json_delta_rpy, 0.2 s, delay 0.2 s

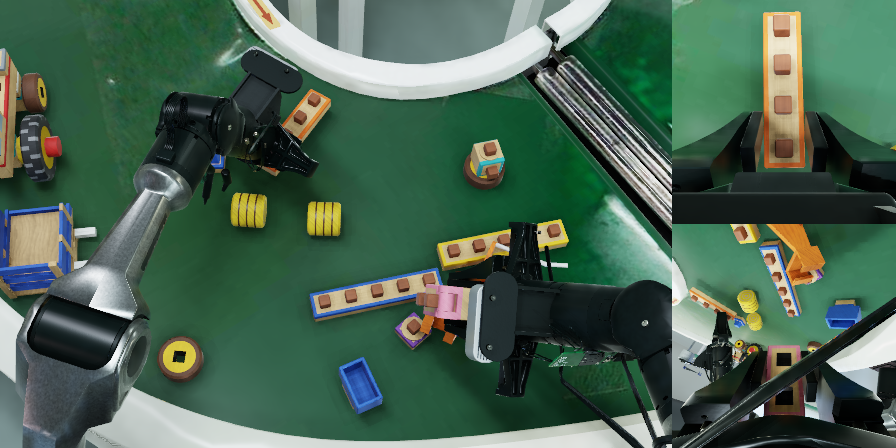R 349 -33 163, 22 68 -70, -92 -9 -37, 31. L 562 205 53, 47 -20 -86, -39 -92 0, 30. Camera 10 22 1019, 42 9 -90, 20 -98 0

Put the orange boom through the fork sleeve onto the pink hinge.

{"right": {"grip": 0.00}, "left": {"position": {"x": -1.2, "y": -0.8, "z": 0.8}, "rotation": {"roll": -0.6, "pitch": 0.3, "yaw": 0.3}, "grip": 0.00}}
